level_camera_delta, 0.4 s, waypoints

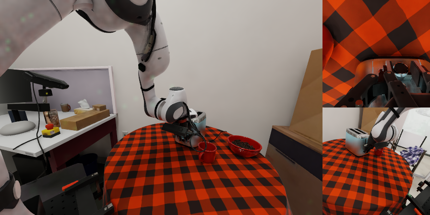R 130 367 635, 18 95 27, -81 -2 59, 33. Camera 422, 0 25 97, 100 1 0

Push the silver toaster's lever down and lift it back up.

R496418492500500499467
